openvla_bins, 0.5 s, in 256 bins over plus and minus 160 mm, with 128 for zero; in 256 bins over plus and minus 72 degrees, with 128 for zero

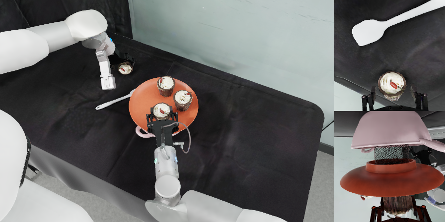R -15 5 822, -9 -75 65, -100 6 -6, 50. L -174 -179 1084, 22 26 94, -97 18 18, 71. Camera 871, 0 -54 -84

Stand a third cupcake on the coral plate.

127 130 132 128 128 128 254 131 132 142 128 128 129 132
